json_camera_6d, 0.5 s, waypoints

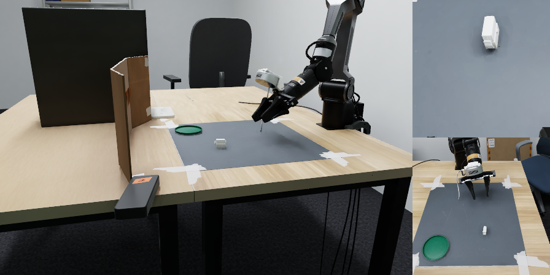R 153 -59 895, -77 61 -19, -31 -10 94, 46. Camera 300, 0 -95 -31
{"arm": {"position": [0.153, -0.059, 0.895], "rotation": [-0.552, -0.789, -0.270, -0.314, -0.103, 0.944], "gripper": 0.046}}

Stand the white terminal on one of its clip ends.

{"arm": {"position": [0.109, -0.014, 0.879], "rotation": [-0.418, -0.837, -0.353, -0.161, -0.315, 0.935], "gripper": 0.045}}
